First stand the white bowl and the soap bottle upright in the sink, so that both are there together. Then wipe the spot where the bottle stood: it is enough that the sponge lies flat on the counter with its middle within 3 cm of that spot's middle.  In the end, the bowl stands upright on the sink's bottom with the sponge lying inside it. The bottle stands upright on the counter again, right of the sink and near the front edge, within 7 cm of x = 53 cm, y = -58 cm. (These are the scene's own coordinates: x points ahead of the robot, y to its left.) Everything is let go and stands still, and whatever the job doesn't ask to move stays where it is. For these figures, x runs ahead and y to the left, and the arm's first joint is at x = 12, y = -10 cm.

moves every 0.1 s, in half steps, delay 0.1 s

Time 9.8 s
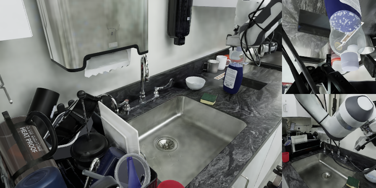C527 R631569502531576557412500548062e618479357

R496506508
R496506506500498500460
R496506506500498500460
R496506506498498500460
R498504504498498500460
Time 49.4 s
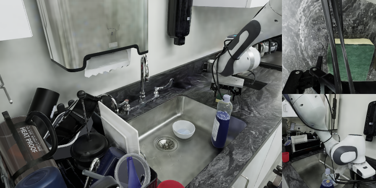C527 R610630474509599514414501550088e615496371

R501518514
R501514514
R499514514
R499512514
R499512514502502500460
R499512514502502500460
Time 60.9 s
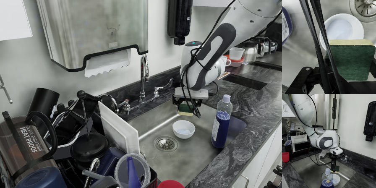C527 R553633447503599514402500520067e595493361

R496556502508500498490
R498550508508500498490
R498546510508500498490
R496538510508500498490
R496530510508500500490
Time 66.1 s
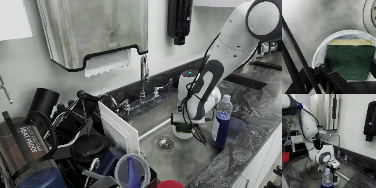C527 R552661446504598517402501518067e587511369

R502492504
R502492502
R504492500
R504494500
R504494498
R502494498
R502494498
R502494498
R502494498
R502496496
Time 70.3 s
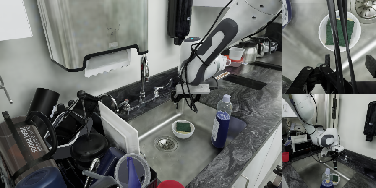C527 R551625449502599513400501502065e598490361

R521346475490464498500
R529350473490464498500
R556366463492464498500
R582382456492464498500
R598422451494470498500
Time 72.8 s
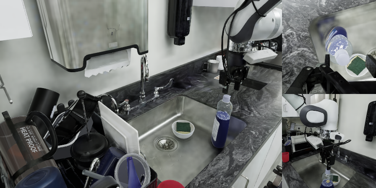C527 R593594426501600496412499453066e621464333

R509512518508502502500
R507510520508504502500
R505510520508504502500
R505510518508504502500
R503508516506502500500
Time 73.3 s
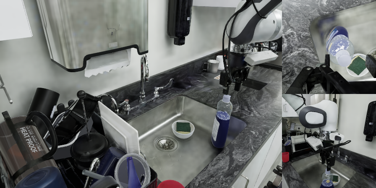C527 R594595427500600498412499453066e621464333

R500506510
R498504506
R496500502
R498500500
R498498500
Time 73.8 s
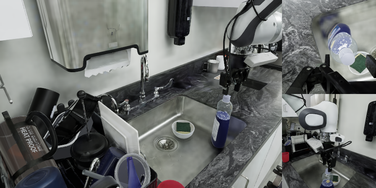C527 R594597428500600500411499454066e621465334

hold
hold
hold
hold
hold
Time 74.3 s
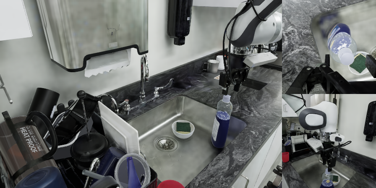C527 R594597428500600500411500454066e621465334

hold
hold
R492496504
R484494511
R484508509
R488524507
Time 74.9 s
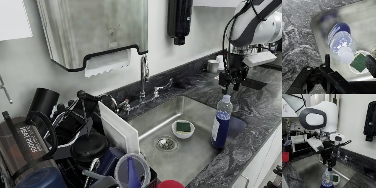C527 R593596429500600500411500454066e621465334

R494540504
R496548504
R498548506
R498542506
R498532504
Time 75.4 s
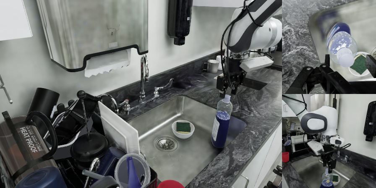C527 R592602429501600500411500454066e620466337

R498524504
R498516504
R498512504
R500510504
R500508504
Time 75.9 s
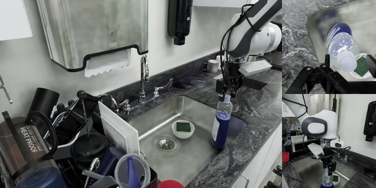C527 R592605429501600500411500454066e620467340

R500508504500502502460
R498506504500500502460
R498506502500500502460
R498506502500500502460
R498504502500500500460
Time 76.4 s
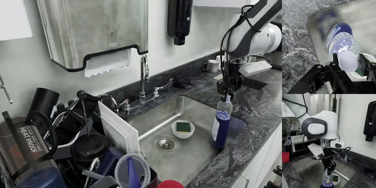C527 R592605429500600500411500454036e620468340

R498502500500500500468
R498502500500500500468
R498502500500500500468
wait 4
R498488500
R498474500
R500454500
R500434500
R500418500
R500404500
R500408498
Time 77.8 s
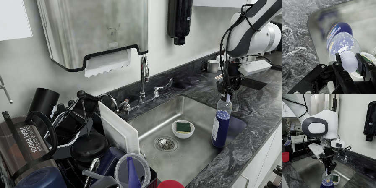C527 R592604430501600500411500454032e620467340

R500420494
R500434490
R499444488
R499448488
R500448490
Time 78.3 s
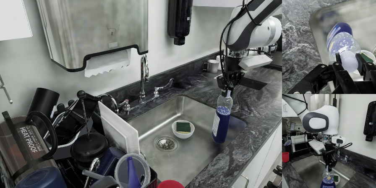C527 R592600431501600500411501454032e620466337

R500450492
R500458496
R500470498
R500488500
hold
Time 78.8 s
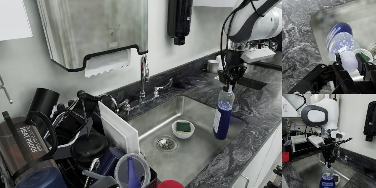C527 R592592430501600500411500455032e621464333

R502512498
R502514498
R500510502
R500506506
R498504510
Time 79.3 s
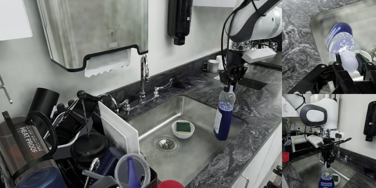C527 R592593428501600499411500454032e621464332

R498504510
R498480510502504502490
R498454510502506502490
R500410508502512502490
R502370504500516500490
R510338500498522498490
R516322497498526498490
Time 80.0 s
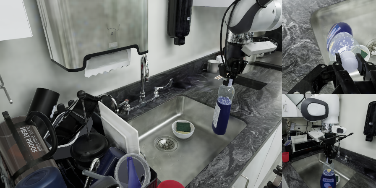C527 R591584431499600500410499457032e622463329

R547342516500532498490
R580372536500536498490
R598424549498534498490
R603464557496532498490
R597492560494528498490
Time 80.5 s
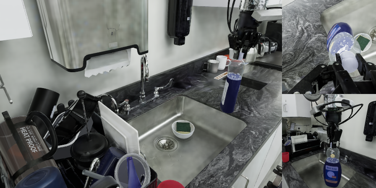C527 R600559436499600502404499472032e624461321

R568504547494522496490
R562506551494520496490
R563502553494520496490
R573498559496522496490
R564496551496520496490
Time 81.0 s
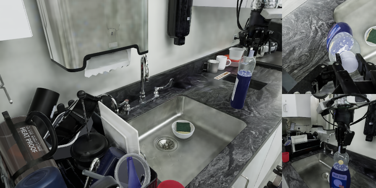C527 R614559444499600502401499483032e626462327

R571496553496522498490
R575498555494522498490
R579498558494524498490
R564500551494520498490
R567504553496520498490
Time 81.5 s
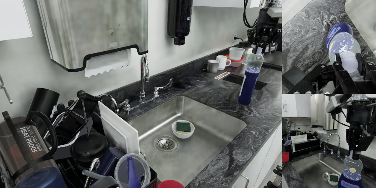C527 R627559453499600502400499493032e628465334

R562508551496520498490
R554506546496518498490
R544520534494516498490
R529530525494512498490
R519532515494510498490
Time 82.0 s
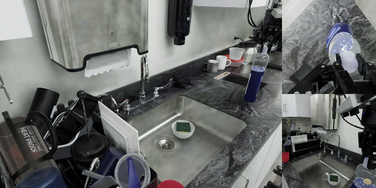C527 R637561460499600502400499501032e629468341

R511534512496508498490
R508528510498508498490
R509524512500508498490
R509520512500508498490
R508520510500508498490
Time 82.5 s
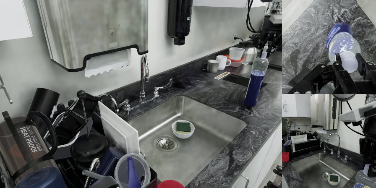C527 R638567460499600500400499502032e629469344

R508522508500508498490
R508522508500508498490
R508520508502506498490
R508516506502506498490
R508510504502506498490
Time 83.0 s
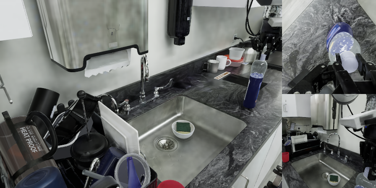C527 R638569461499600500400499502032e629470346

R508510502500506498490
R508510502500506498490
R508510502500506498490
R508510502500506498490
R506510502
R504510500
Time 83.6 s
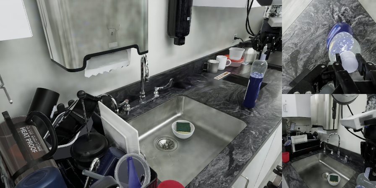C527 R638569462499600500400499504032e630470346

R504510500
R502510500
R502510500
R502510500
R502510500498500498539
R502510500498500498539
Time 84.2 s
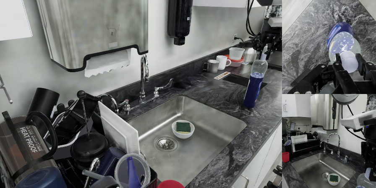C527 R639569462499600500400499505032e630470346

R502510500498500498538
R500506498498498498529
R498500496498498498520
R498494498500498500510
R498492498
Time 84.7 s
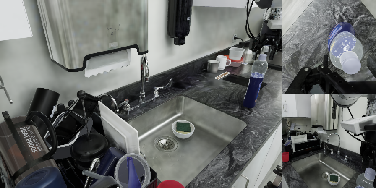C527 R639572462500600500400500505070e629471347

R500492498
R500492498
R500494496
R500494496
R500496496
R500498494
R500480494
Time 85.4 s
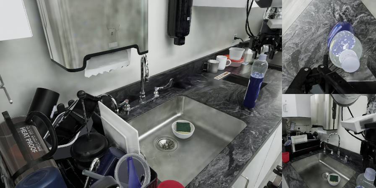C527 R639571462500600500400500505071e629471346

R500462494
R500430494
R500404494
R500396494
R500400496
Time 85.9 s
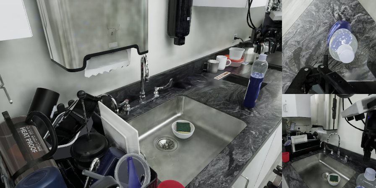C527 R639561462500600501400500505071e629469344

R502434496
R502468498
R502494498
R502506500
R502508500
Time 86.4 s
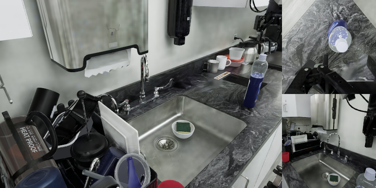C527 R638550462499600502400499505071e629468341

R502508502
R502506506
R500504506
R500500506
hold
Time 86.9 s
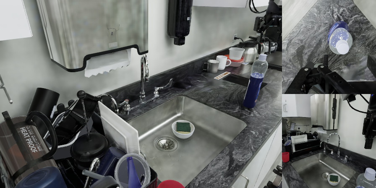C527 R639551461500600500400500505071e629468342

hold
hold
hold
hold
hold
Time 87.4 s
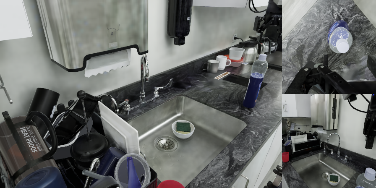C527 R639551462500600500400500505071e629469343

hold
hold
hold
hold
hold
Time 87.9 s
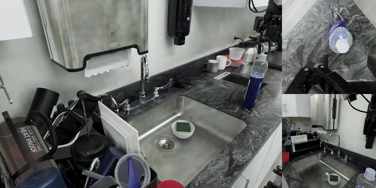C527 R639551462500600500400500505071e629469343

hold
hold
hold
hold
hold
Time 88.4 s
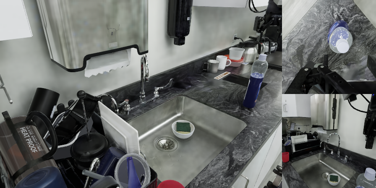C527 R639551462500600500400500505071e629469343

done
